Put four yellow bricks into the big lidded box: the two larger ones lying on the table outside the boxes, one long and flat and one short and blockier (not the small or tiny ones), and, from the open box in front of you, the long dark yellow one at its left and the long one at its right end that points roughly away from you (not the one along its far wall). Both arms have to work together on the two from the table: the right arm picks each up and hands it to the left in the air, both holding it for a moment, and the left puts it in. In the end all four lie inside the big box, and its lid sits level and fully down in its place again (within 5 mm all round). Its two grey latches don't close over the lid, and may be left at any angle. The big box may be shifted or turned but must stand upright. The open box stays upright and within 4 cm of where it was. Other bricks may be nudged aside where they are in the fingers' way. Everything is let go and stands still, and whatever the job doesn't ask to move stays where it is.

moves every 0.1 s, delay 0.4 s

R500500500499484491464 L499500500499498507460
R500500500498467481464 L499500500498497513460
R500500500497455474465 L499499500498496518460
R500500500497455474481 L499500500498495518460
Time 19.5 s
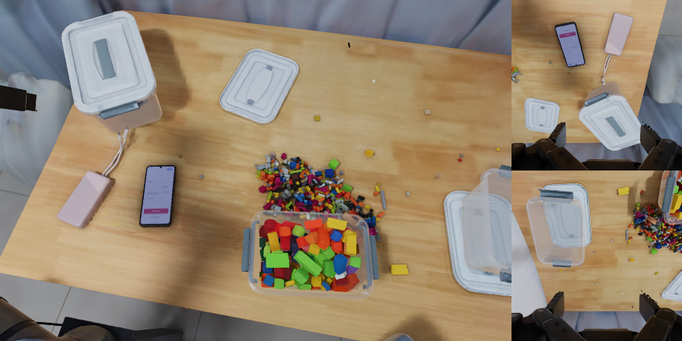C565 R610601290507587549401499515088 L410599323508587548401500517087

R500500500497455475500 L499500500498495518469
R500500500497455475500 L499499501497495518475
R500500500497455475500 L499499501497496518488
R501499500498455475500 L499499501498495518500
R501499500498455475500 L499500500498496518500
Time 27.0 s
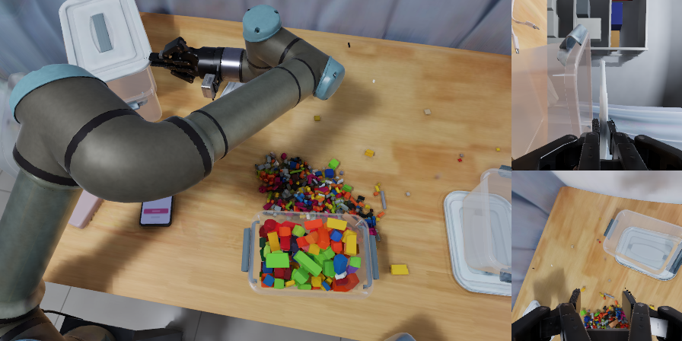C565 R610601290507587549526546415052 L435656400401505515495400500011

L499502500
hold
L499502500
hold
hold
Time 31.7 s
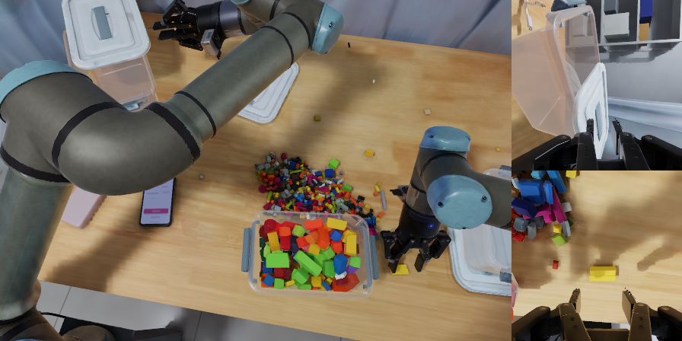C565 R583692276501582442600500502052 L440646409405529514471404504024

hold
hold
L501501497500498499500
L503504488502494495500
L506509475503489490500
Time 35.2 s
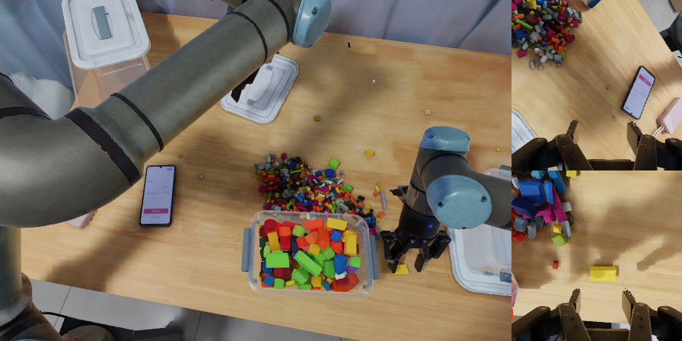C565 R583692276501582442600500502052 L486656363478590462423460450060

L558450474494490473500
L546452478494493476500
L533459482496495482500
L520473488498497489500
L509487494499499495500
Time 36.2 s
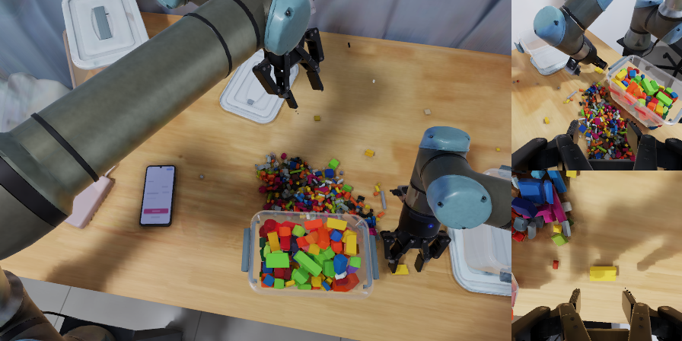C565 R583692276501582442600500502052 L524628345543577452426500433060

hold
R501505502
R502510503
R503514504
R503514502
R502514501
R501514500
R500508500
R500503500
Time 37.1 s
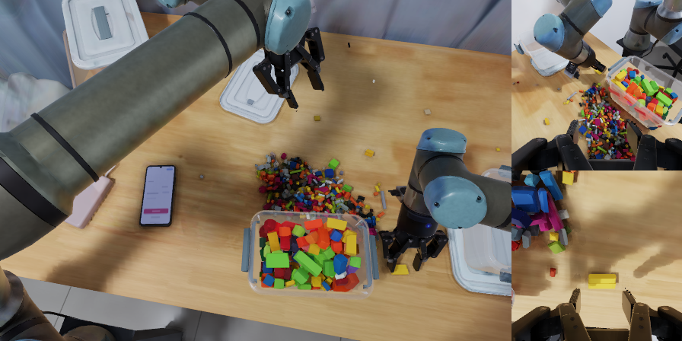C565 R584695277501582442600500502052 L525628345543577452426500433060

R500500500500500500460
R500500501500500500460
R500499501500500500460
R500499501500500500464
R506489500501500500467
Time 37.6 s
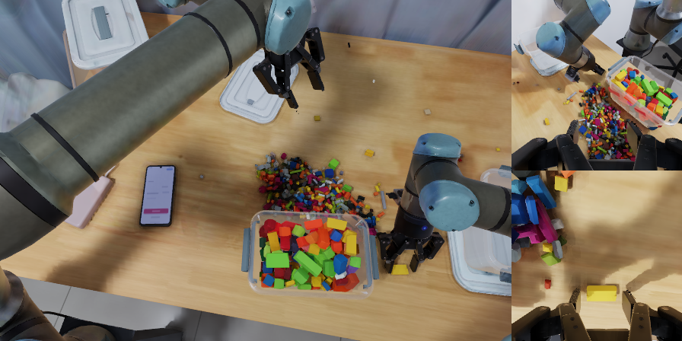C565 R584699277501582442600500502052 L525628345543577452426500433060

R513479501501500500467
R508467506500506501467
R499463512500512502490
R487468517500518502490
R484475518500520502490
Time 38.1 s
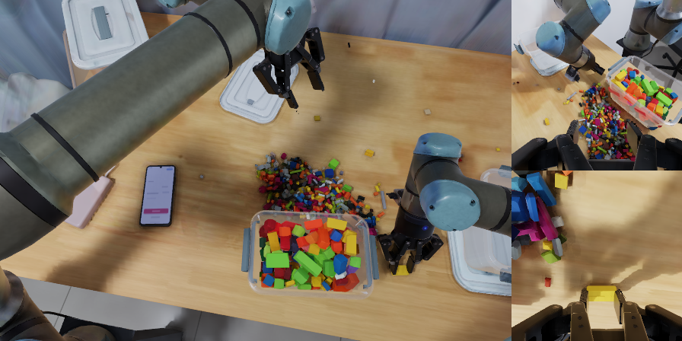C565 R586696276501582442600500502033 L525628345543577452426500433060

R481481519499522502490
R481481520499523503490
R481482520499523503490
R481482520499522503490
R481482519499522503490
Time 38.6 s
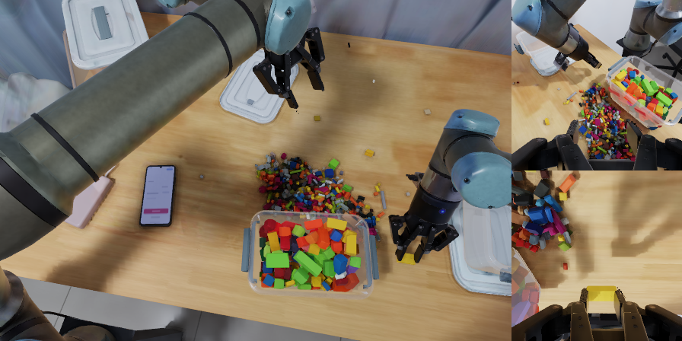C565 R581683283484581443597503477033 L525628345543577452426500433060

R481481520499522503490
R482481520499522503490
R482481521499522502490
R482481520499522502490
R481480520499523503490
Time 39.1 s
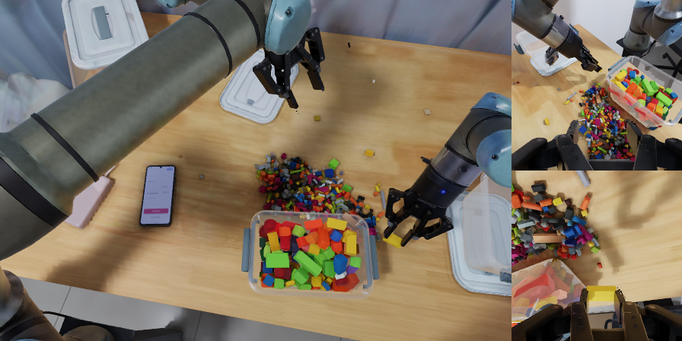C565 R572676291461578451583507445033 L525628345543577452426500433060

R482480520499522503490
R482481520499522503490
R482482519499522502490
R481481520500523503490
R481481520500523503490
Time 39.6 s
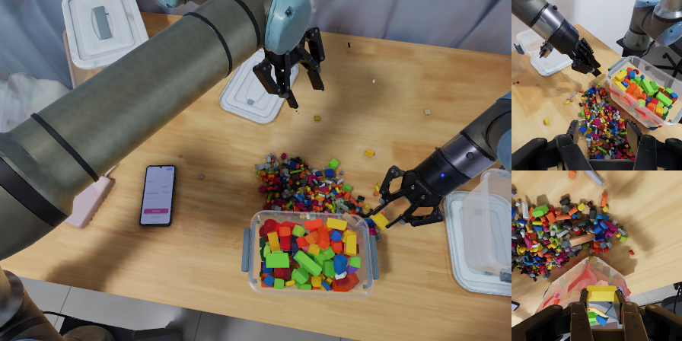C565 R565668299445576465561508422033 L525628345543577452426500433060

R482481520499522503490
R482481519499522502490
R482481520499522502490
R481481519499522503490
R482481520499522503490
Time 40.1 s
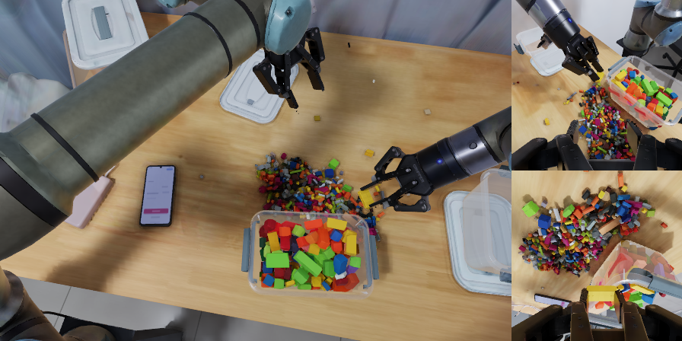C565 R556660309433572486530509405033 L525628345543577452426500433060

R481481519499522503490
R481481519499522503490
R481481519499522503490
R482481519499522503490
R482481519499522503490
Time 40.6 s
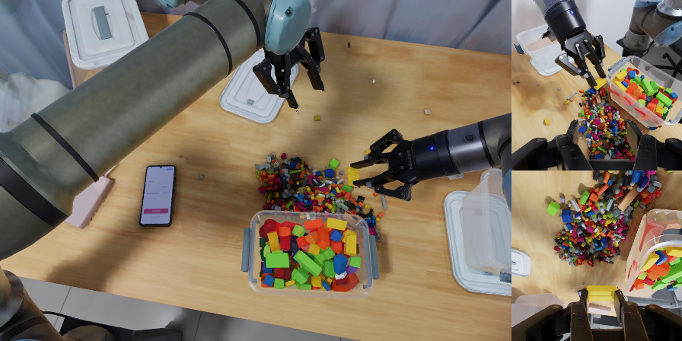C565 R548651319429569511492507401033 L525628345543577452426500433060

R482481519499522503490
R481481519499522503490
R482481519499522503490
R481480519499522503490
R481479520499522503490
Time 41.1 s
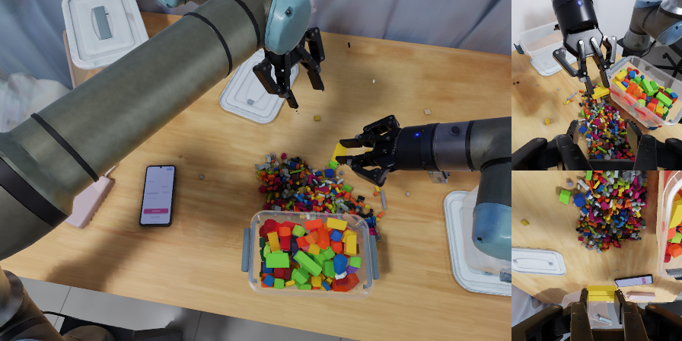C565 R540644327433567532461505408033 L525628345543577452426500433060

R487487513499514502490
R495494506500506501490
hold
hold
R493488509500504500490
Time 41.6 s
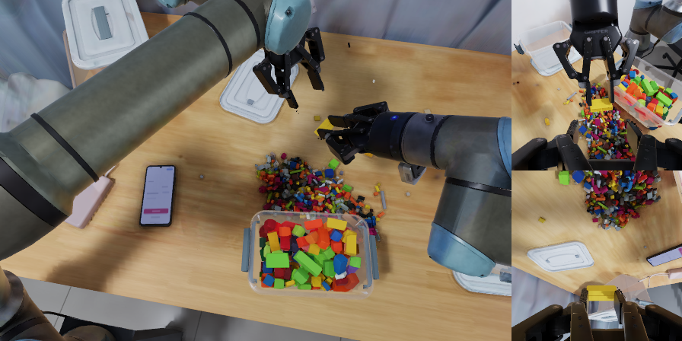C565 R532636335444565552433501426033 L525628345543577452426500433060

R485477517499508501490
R482471520500507501490
R485475516
R492485509
R496493504
